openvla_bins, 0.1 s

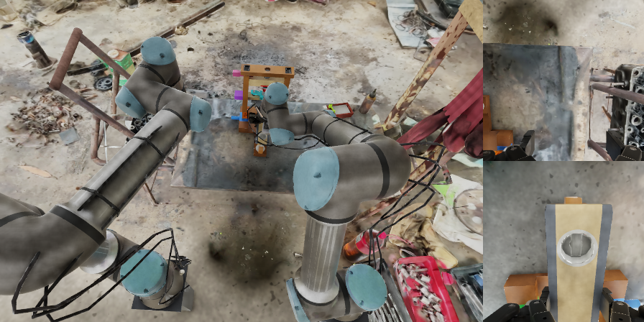R 93 -155 1178, -7 20 98, -99 -12 -5, 57. L -204 -152 938, -1 36 93, -100 -3 0, 82. Camera 1015, 2 -54 -84

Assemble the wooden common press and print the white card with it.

128 128 128 127 130 127 46 128 128 128 128 128 128 240
